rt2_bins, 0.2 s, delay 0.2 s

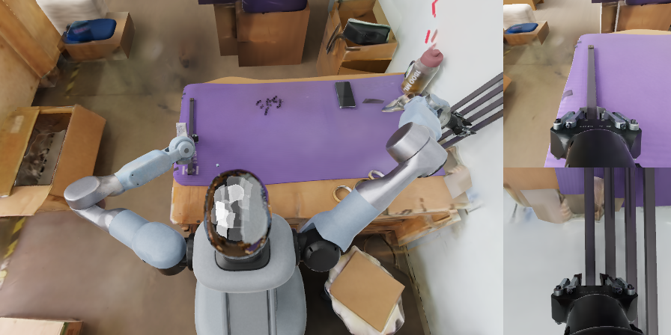R 428 -886 257, 0 -91 -42, 100 0 0, 37. L 608 254 35, 70 8 -71, 6 -100 -6, 21. Camera -147 -27 1111, 46 -1 -89, -4 -100 -1

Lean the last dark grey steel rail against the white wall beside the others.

0 128 147 142 128 128 128 164 127 128 147 128 129 128 254
